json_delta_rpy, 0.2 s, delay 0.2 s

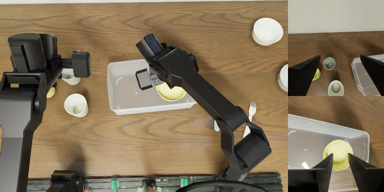R 362 -57 147, 38 -12 -92, 24 -94 23, 30. L 349 247 304, 78 -2 -63, -2 -100 0, 86. Camera 31 30 888, 32 -1 -95, 0 -100 1

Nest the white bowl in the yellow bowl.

{"right": {"position": {"x": 0.1, "y": 2.1, "z": -0.7}, "rotation": {"roll": -0.1, "pitch": 0.2, "yaw": -0.5}}}
